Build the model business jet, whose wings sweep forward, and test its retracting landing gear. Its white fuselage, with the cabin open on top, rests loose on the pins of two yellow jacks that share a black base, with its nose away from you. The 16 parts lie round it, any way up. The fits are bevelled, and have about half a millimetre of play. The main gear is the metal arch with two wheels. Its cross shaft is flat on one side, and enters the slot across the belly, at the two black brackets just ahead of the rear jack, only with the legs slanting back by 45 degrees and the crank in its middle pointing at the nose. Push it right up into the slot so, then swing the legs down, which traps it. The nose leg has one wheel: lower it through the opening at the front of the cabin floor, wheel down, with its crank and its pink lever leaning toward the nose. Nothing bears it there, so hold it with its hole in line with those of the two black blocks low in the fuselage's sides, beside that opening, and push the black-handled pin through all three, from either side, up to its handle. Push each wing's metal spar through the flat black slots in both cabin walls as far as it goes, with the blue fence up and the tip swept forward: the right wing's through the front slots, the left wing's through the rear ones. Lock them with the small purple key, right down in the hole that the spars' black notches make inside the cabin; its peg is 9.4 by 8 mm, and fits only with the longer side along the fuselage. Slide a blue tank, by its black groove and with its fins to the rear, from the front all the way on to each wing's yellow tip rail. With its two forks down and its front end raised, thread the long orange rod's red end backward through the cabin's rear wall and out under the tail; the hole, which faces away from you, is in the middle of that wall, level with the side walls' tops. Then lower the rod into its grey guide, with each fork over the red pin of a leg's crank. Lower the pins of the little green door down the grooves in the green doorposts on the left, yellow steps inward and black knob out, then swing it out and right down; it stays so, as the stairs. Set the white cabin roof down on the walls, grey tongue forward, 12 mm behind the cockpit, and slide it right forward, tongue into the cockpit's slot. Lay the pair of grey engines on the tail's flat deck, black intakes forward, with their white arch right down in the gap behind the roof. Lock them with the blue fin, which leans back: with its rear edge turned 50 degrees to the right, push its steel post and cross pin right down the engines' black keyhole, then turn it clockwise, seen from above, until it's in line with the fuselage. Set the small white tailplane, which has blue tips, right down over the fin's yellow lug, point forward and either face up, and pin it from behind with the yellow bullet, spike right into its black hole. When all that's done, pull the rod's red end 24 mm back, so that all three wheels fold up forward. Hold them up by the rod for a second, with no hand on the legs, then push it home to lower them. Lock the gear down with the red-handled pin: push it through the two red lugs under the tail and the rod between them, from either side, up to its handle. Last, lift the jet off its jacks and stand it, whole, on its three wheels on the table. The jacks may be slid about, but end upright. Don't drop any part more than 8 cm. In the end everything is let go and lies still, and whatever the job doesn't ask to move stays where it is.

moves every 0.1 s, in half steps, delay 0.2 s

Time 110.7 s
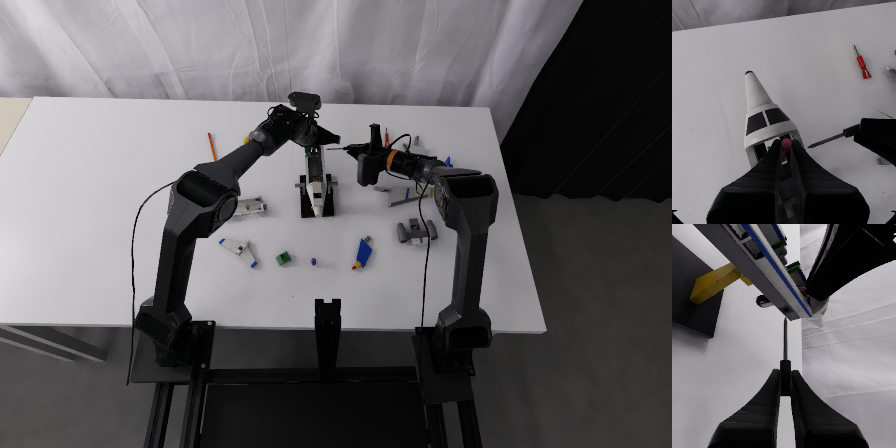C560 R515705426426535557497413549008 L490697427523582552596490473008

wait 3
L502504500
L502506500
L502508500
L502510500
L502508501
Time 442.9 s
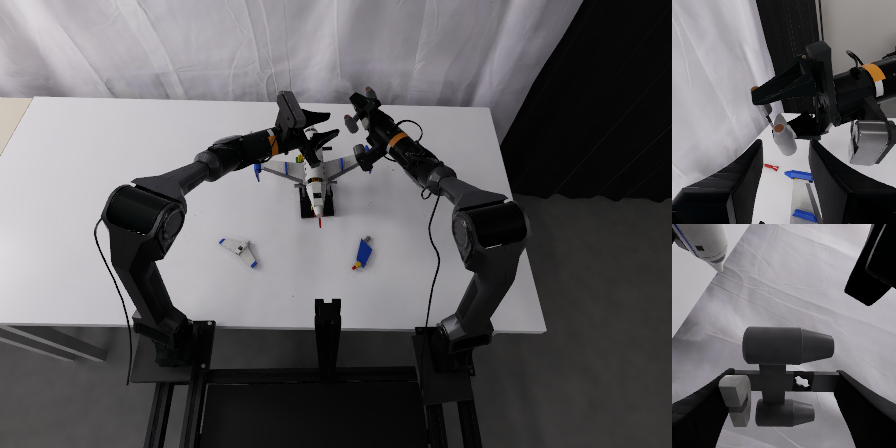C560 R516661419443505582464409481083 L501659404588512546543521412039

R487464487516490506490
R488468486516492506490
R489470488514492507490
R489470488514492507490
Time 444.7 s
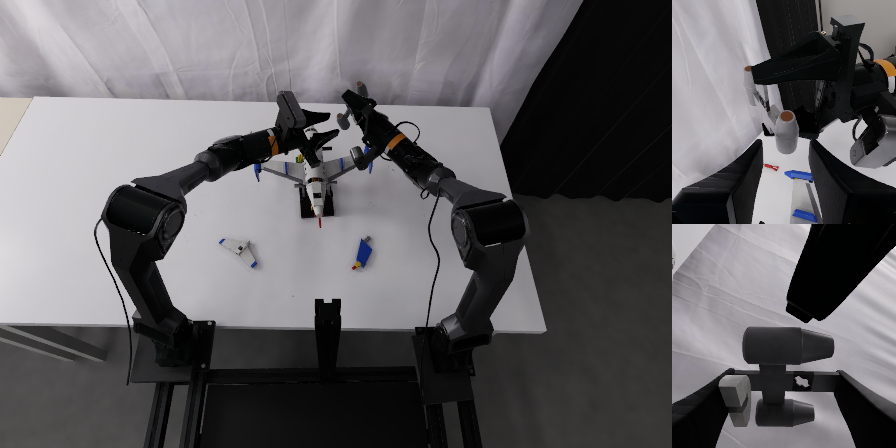C560 R512654415435491575472411465083 L501659404588512546543521412039

R500494500
hold
hold
hold
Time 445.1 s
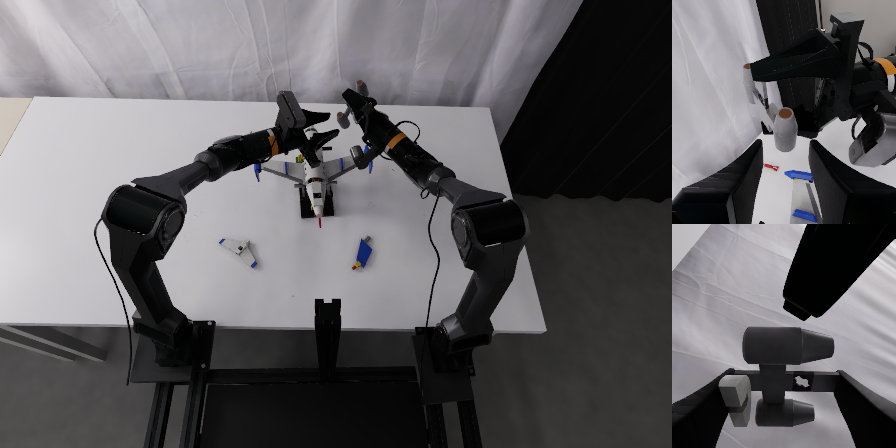C560 R512653415435490575472411464083 L501659404588512546543521412039

L510502506
L519504510
L514506509
L518510508
L518510508
L521508509
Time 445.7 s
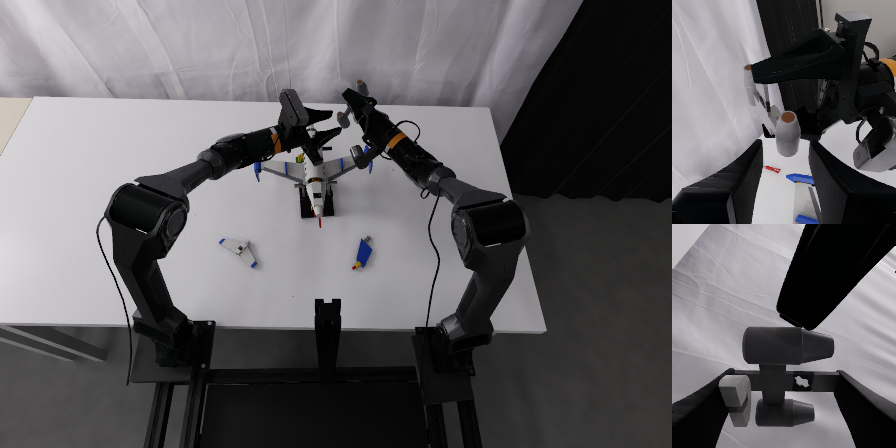C560 R512653415435490575473411464083 L503659406588512547543521413039

L521508509
L519508510
L518510508498500499500
L516510506
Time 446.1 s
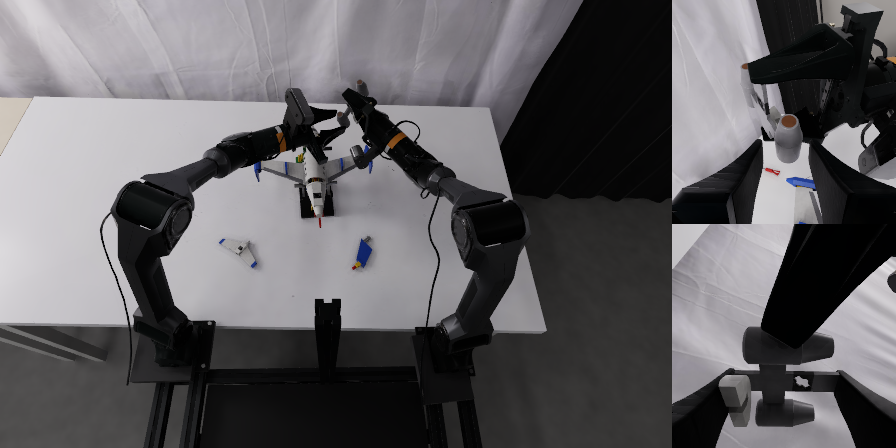C560 R512653415435490575473411464083 L505659408588512547543521413039

L513508503
L509506502
L506504501
L504504501
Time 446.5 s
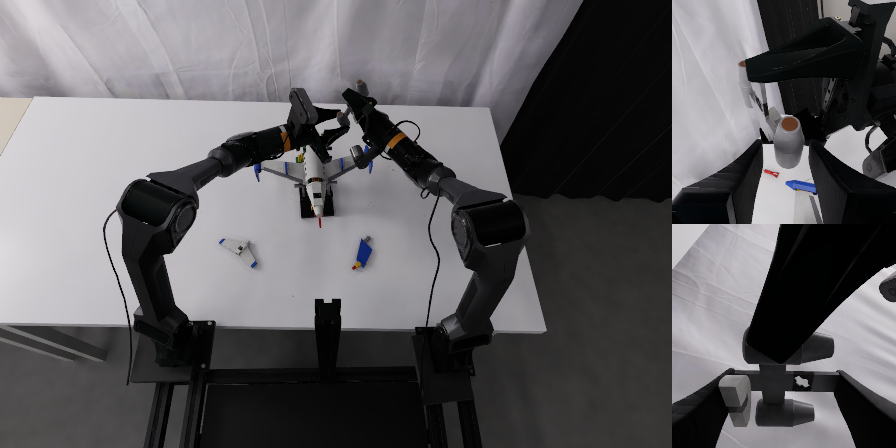C560 R512653415435490575473411464083 L507660408588512547544520412039

L504504499
L504506499
L504504499
L502504500
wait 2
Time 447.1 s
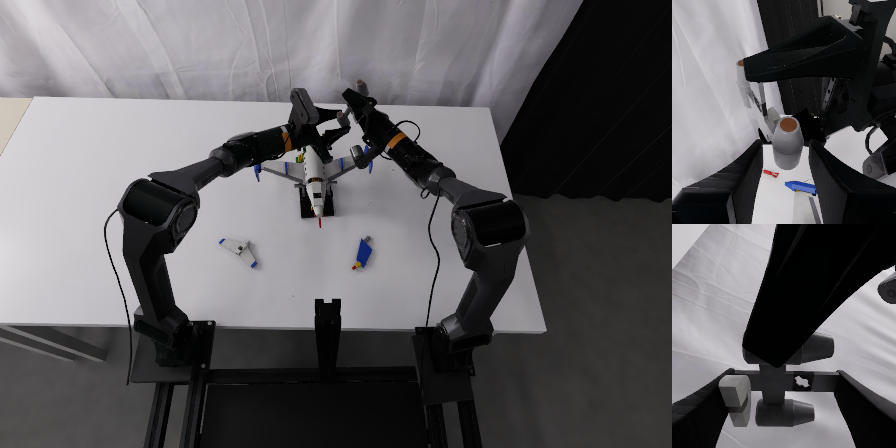C560 R512653415435490575473411464083 L507660408588512546544520412039

hold
L500500498
L501498498
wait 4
L500498498502500500461
L500498498502500500461
L500498498502500500476
L500500498502500500477
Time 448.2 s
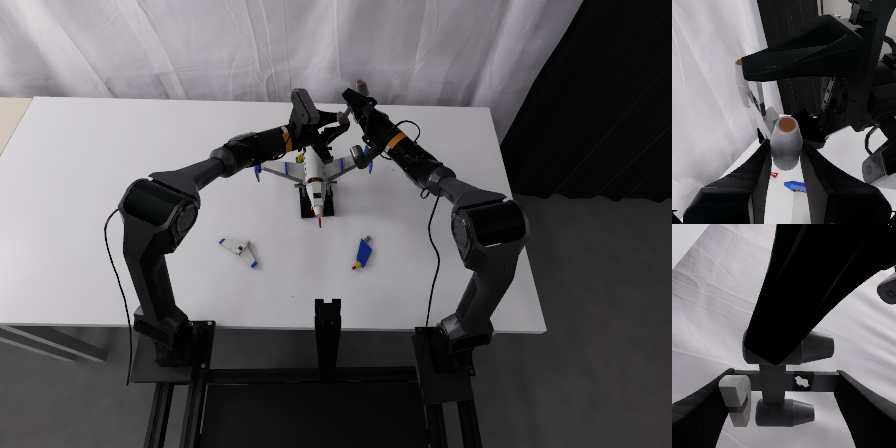C560 R512653415435490575472411464083 L507660408588512547544520412024

L500500498502500500477
L500500498502500500477
hold
hold
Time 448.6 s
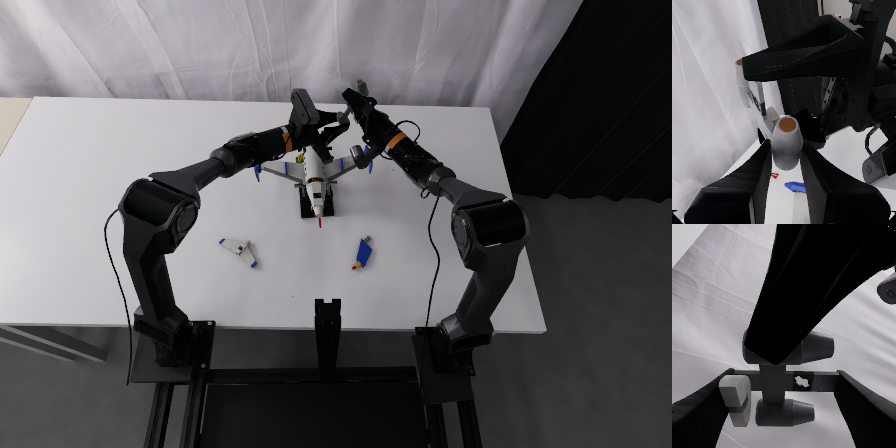C560 R512653415435490575472411464083 L507660408588511547544520413024

hold
hold
R500502500498500500514
R500502500498500500510
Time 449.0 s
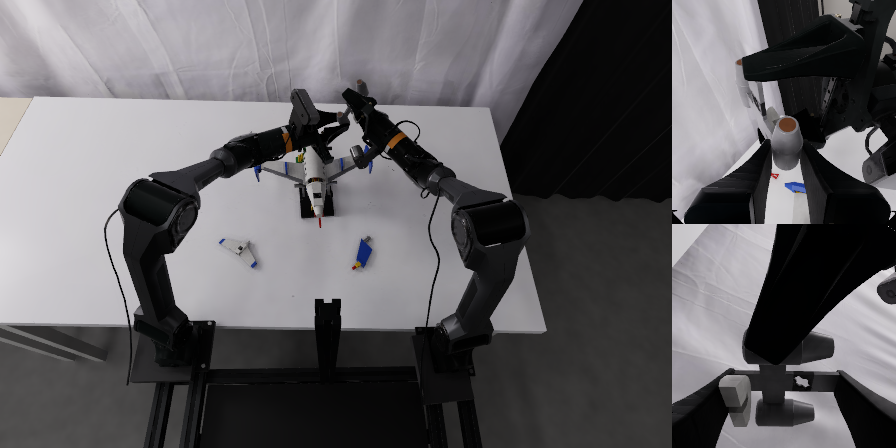C560 R512653415435490575472411464083 L507660408588511547544520413024

R500502500498500500508
L500496500
R500504502 L500494500
R500504502 L502494500
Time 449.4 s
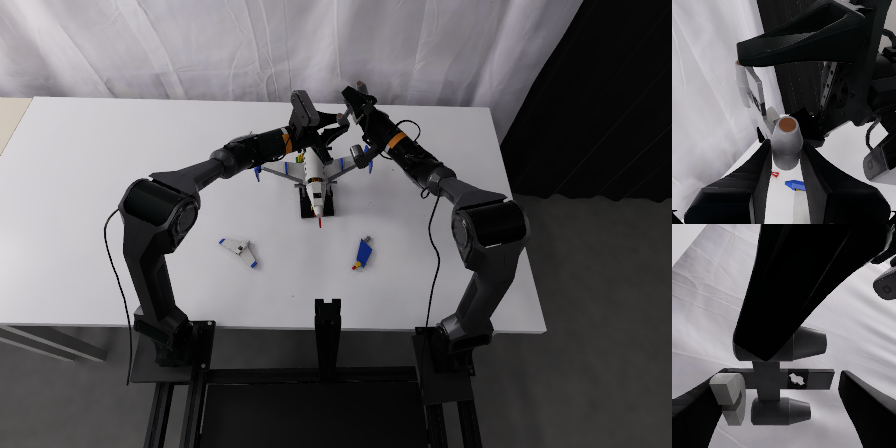C560 R512652415435489575474410464092 L507661408588512547544521413024

R510506489 L502496500
R516506482 L500496500
R521508476 L500496500
R516506482 L500496502
R512506483 L500496502
R512506483
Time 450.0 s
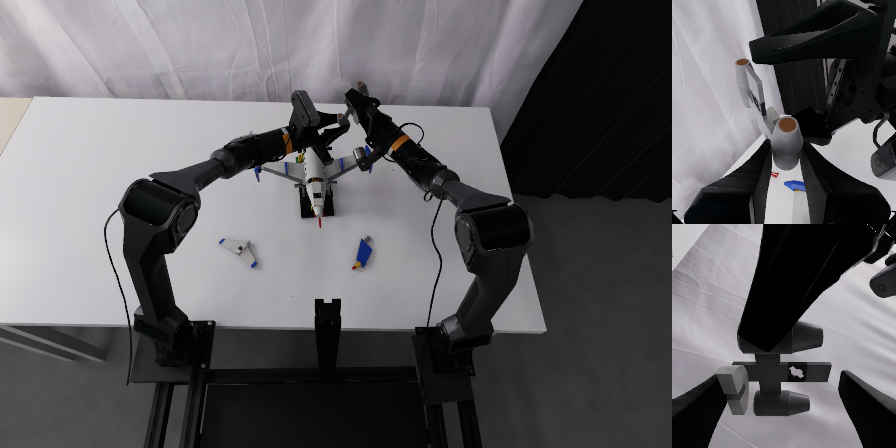C560 R514653413436490576473410465092 L507661408588512547544521413024

R512506483
R512506483
R512506481
R512508483
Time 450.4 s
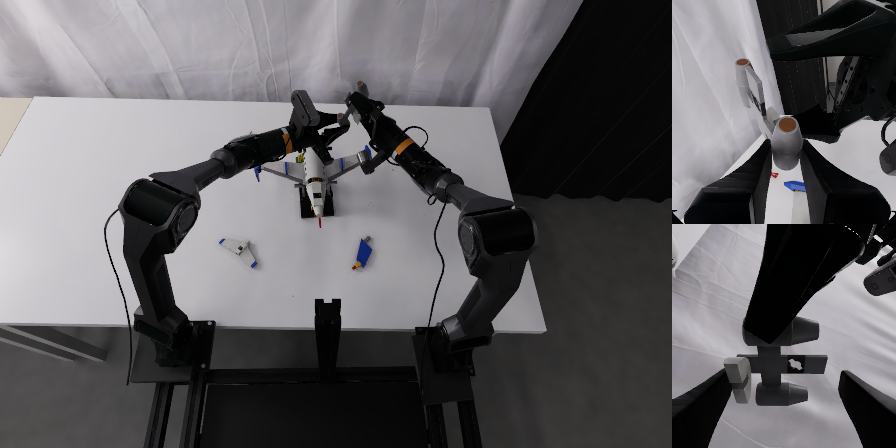C560 R516653411436490576473410465092 L507661408588512547544521413024

R507508488
R504506491
R501506494
R501506494
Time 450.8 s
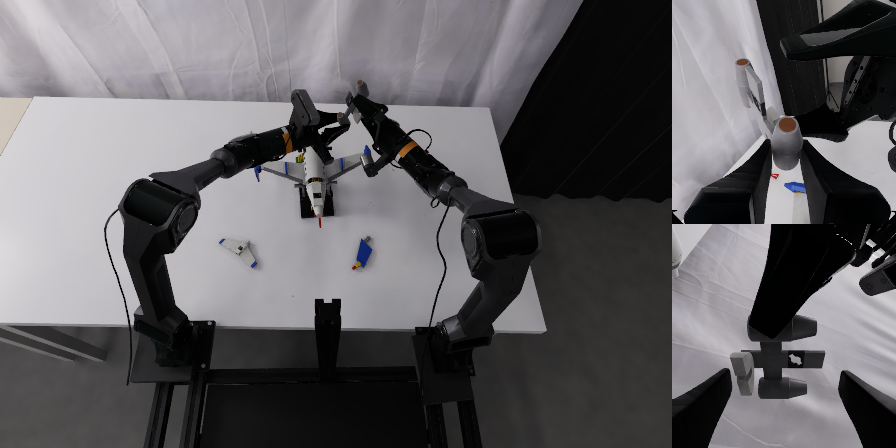C560 R517653409436489576473410465092 L507660408588511547544521413024

R501506496
R501506496
R501506496
R501504498
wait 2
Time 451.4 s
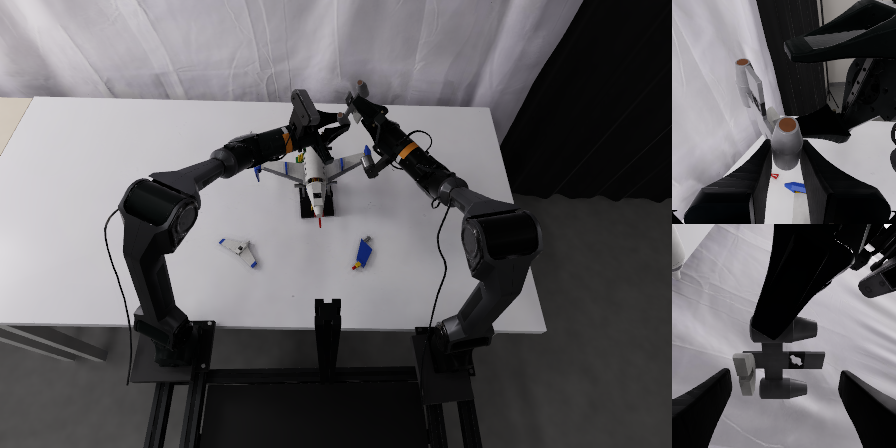C560 R517653409435490575473411464092 L507660408588511547544521413024

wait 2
L479512499511500510490
L458522498521498520490
L438534492532498529490
L427538487537500534490
L425536481539502534490
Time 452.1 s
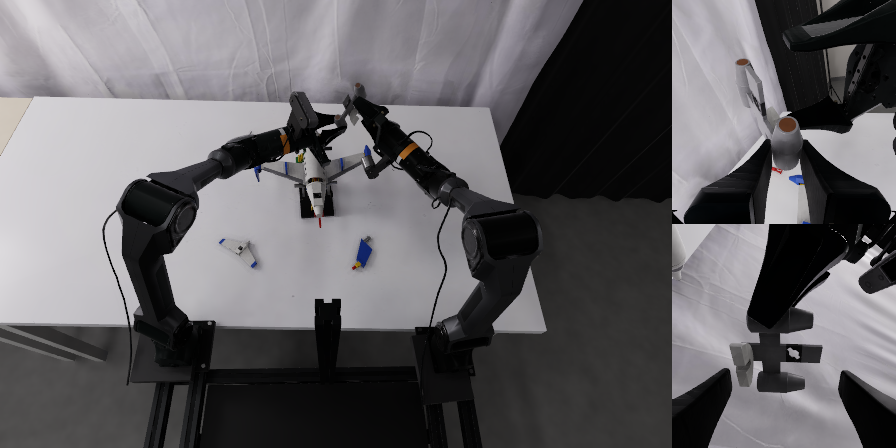C560 R518653409435490575473411464092 L503663408586515549543531415024

L428534476539504534490
L429532470541506533490
L430534467539506536490
L433534463539508536490
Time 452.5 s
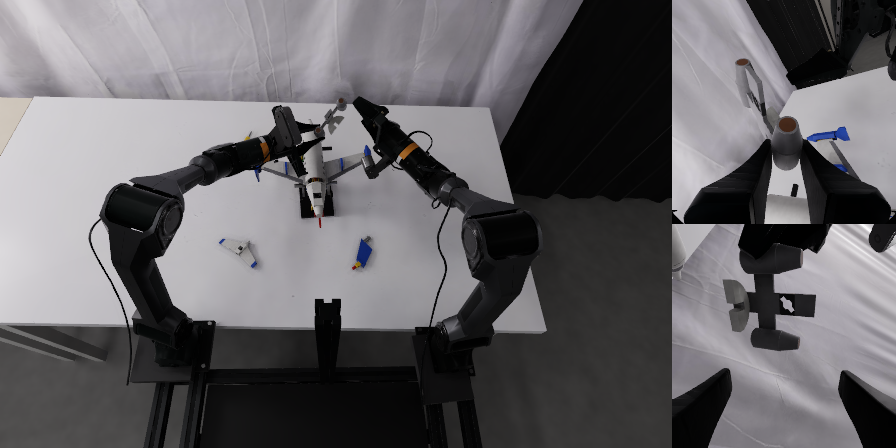C560 R518653409435490575473411464092 L490670406583522552534555423024

L437534460539508536490
L453530458539510534490
L467526458537512534490
L484520461537512534490
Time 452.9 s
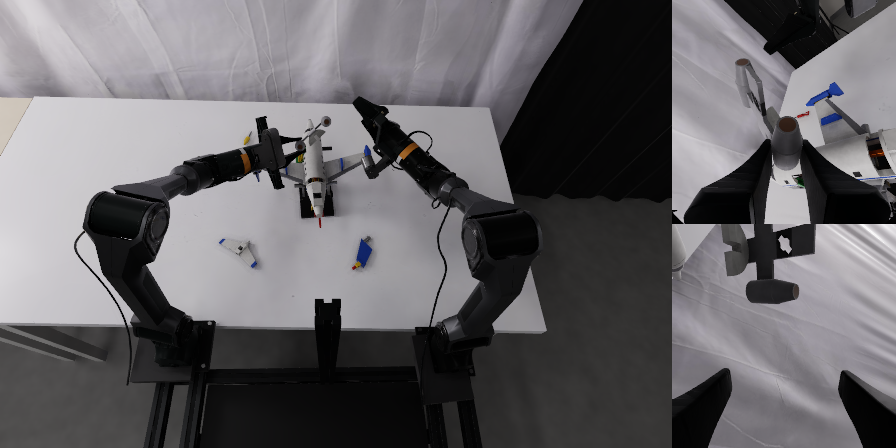C560 R518653409435490575473411464092 L479676400579528554515577438024

L493518463536512537490
L500518467536510537490
L505520470534510539490
L513520468534510539490
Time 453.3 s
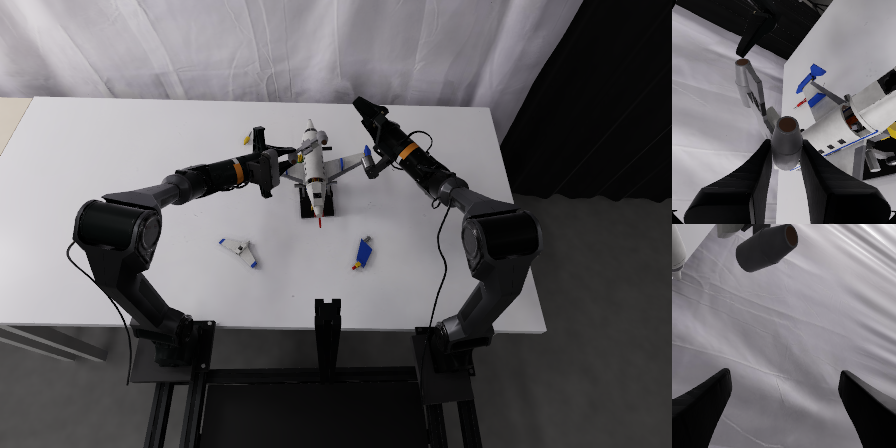C560 R518653409435490575473411464092 L478678395577532555495589455024

L513520470532510538490
L513520468532510538490
L511520469530510538490
L509522467530512538490
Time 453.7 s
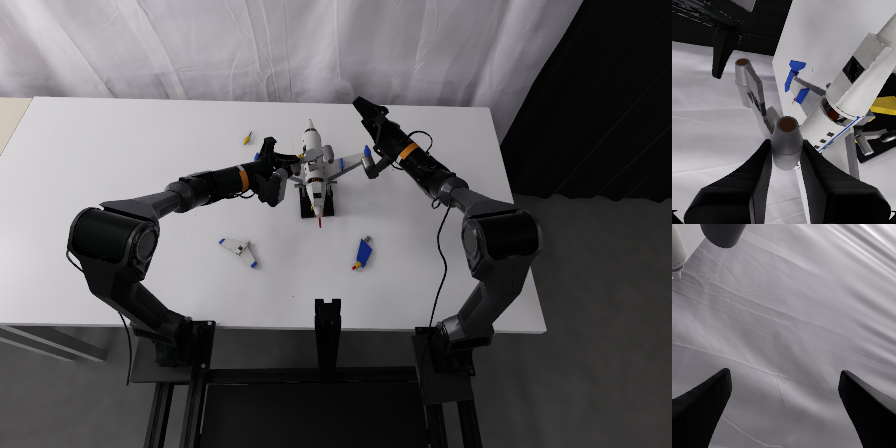C560 R518653409435490575473411464092 L480680391573537557475593472024

L507522468527512537490
L504516474519510526490
L502520481512506516490
L499522488506504509490
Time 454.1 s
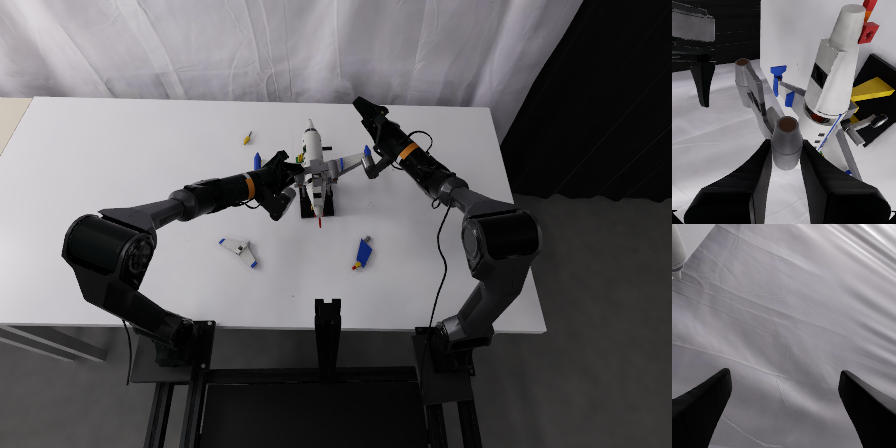C560 R518653409435490575473411464092 L482682387570542558456589489024

L499524488504502507490
L502526489
L502530489501502504490
L502532489499502506490
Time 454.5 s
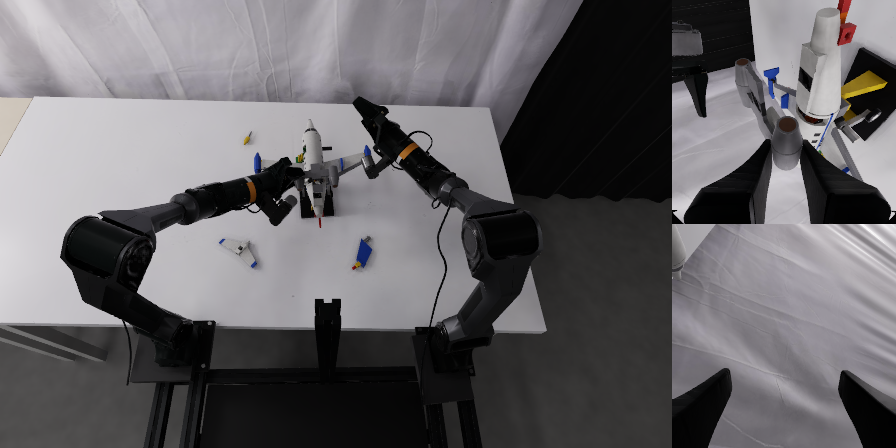C560 R518653409435490575473411464092 L482684386569542559452587494024

L502530489
L504522491
L502520491
L500518492
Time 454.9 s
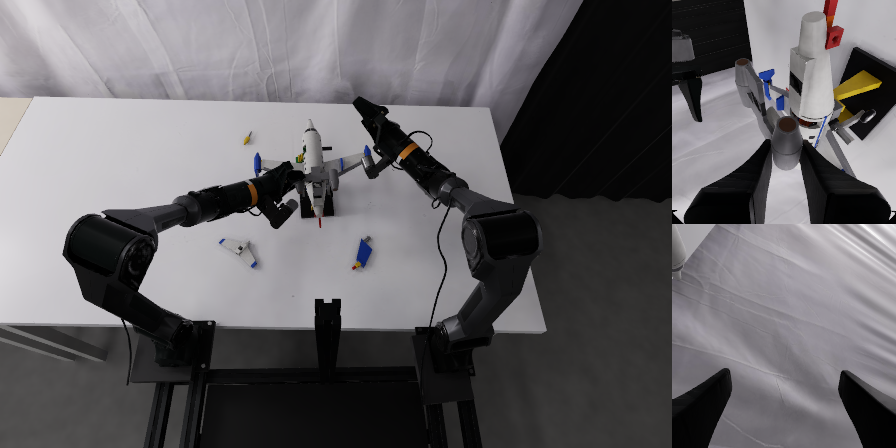C560 R518653409435490575473411464092 L482685386568543560450587495024

L500518492
L500518492
L502514493
L503506495
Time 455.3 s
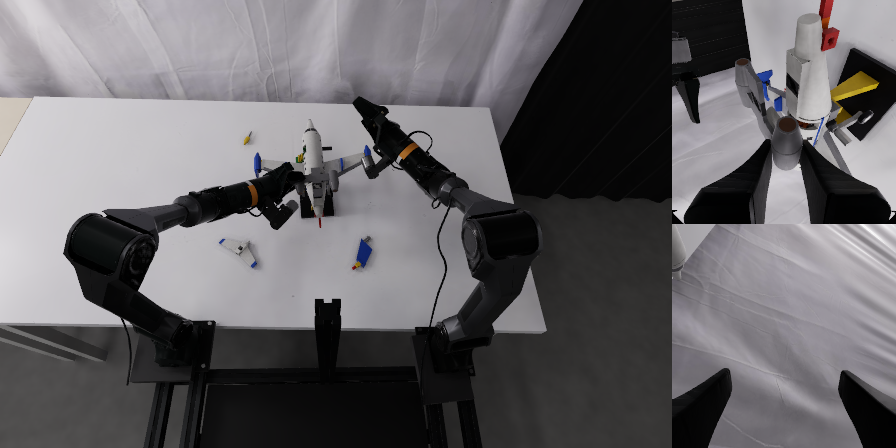C560 R518653409435490575473411464092 L482687385568544559450586494024

L503502497
L501500498
hold
hold
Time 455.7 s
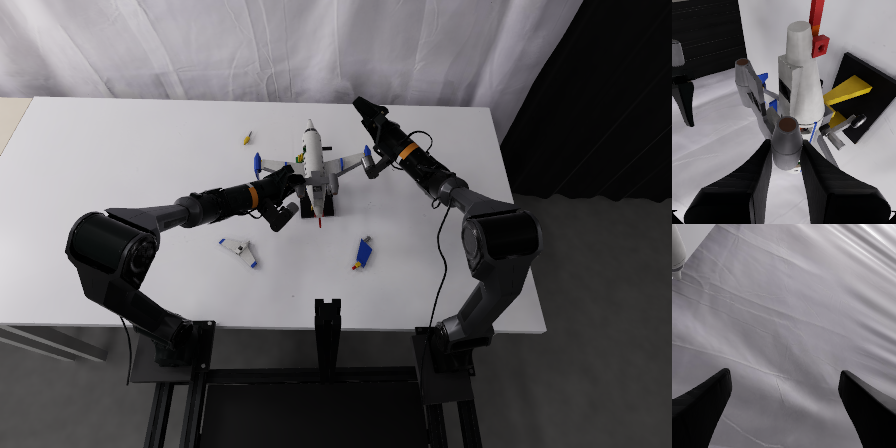C560 R518653409435490575473411464092 L482688385568545559449586493024

hold
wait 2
L500504500
L500508500
L500512500
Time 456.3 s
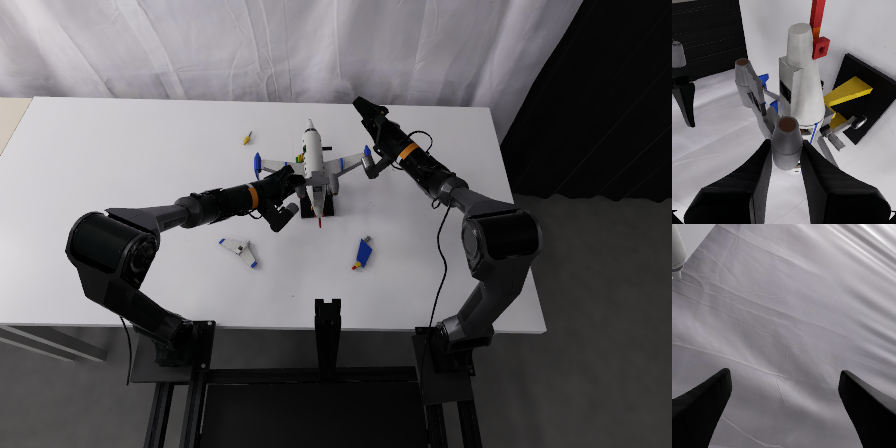C560 R518653409435490575473411464092 L482688384568544558450586493024

L500514500
L500514500
L500512500
L500508500
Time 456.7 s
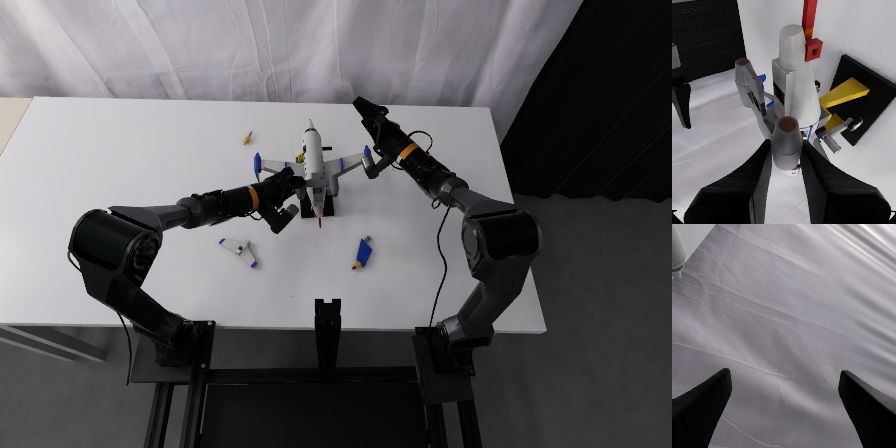C560 R518653409435490575473411464092 L482690384568544558450586493024

L502504500
hold
hold
hold
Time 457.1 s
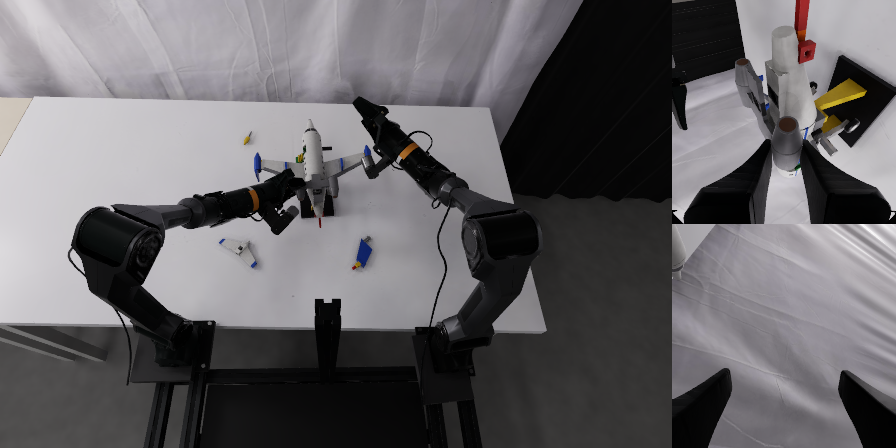C560 R518653409435490575473411464092 L482691384568544558450586493024

hold
L500504500
L498508500
L498512500
L496512501
L496514501
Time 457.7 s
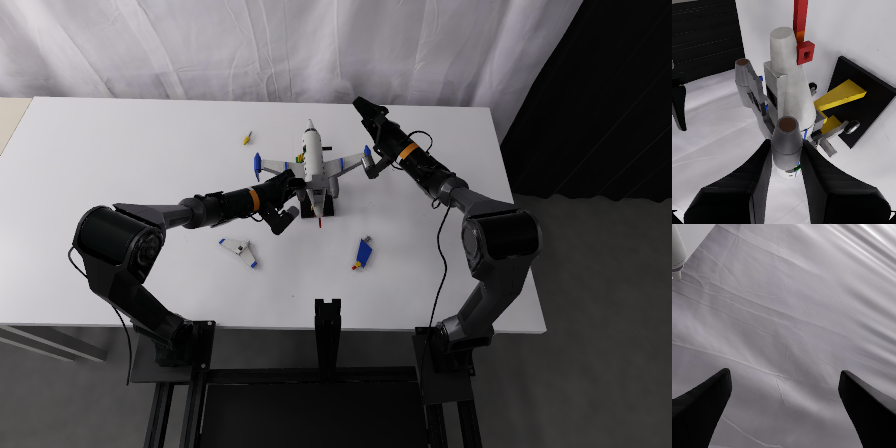C560 R518653409435490575473411464092 L483692385568544558450586494024

L495514503
L494510501
L496506501
L496504501
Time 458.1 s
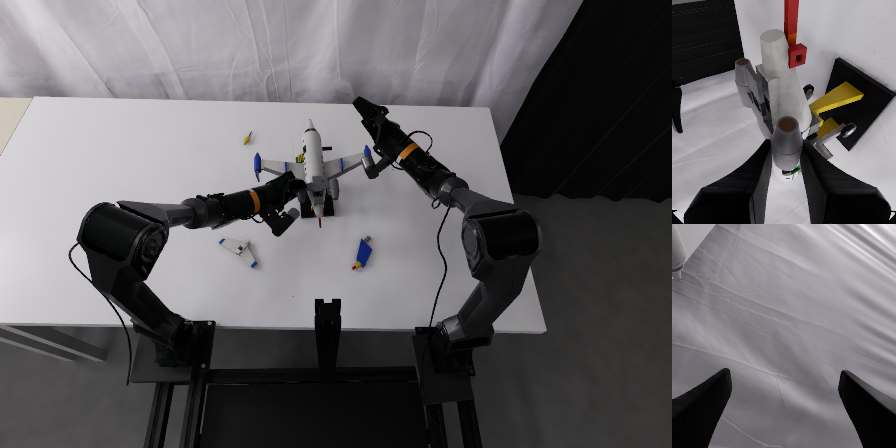C560 R518653409435490575473411464092 L483693385569544558450586494024

L496504501
L496502501
L496502501
L496502501
L496502501
L496502501
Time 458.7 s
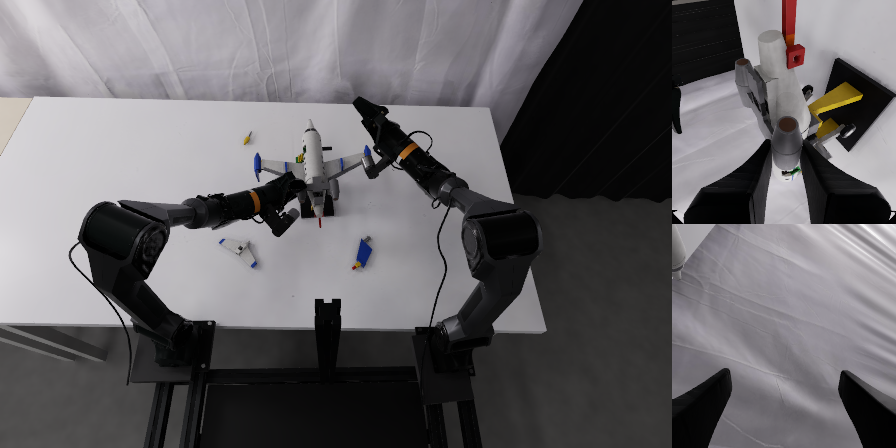C560 R518653409435490575473411464092 L483693385569544558450586494024

hold
hold
hold
hold
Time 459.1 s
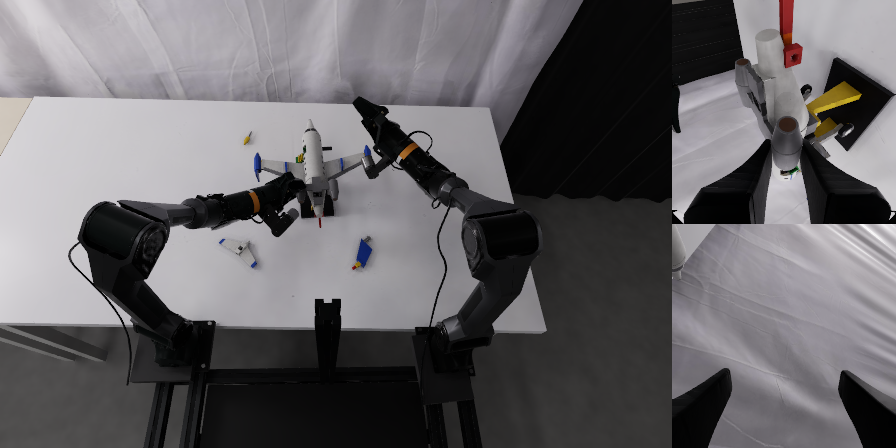C560 R518653409435490575473411464092 L482694385568544558450586494024

hold
L500500500500500500514
L500500500500500500514
L500500500500500500512
hold
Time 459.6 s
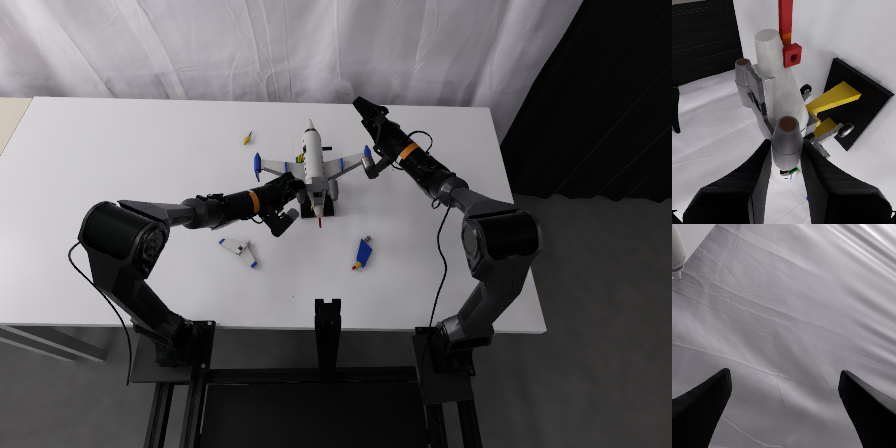C560 R518653409435490575473411464092 L482694385568544558450586494035

hold
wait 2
L492490492
L481480482
L474472476
